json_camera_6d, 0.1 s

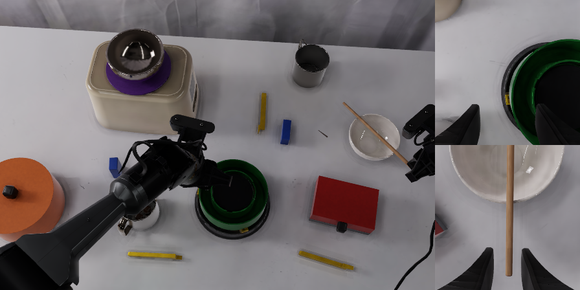R 424 34 962, -15 25 96, 78 -56 27, 23. L -45 51 904, 13 11 99, 95 26 -15, 45. Camera 981, 0 -44 -90
{"right": {"position": [0.424, 0.034, 0.962], "rotation": [-0.605, -0.788, 0.115, 0.783, -0.561, 0.269], "gripper": 0.023}, "left": {"position": [-0.045, 0.051, 0.904], "rotation": [0.275, -0.958, 0.075, 0.953, 0.262, -0.154], "gripper": 0.045}}

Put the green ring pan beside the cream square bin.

{"right": {"position": [0.424, 0.034, 0.962], "rotation": [-0.604, -0.788, 0.114, 0.783, -0.561, 0.270], "gripper": 0.024}, "left": {"position": [-0.034, 0.058, 0.919], "rotation": [0.266, -0.960, 0.090, 0.958, 0.253, -0.134], "gripper": 0.046}}
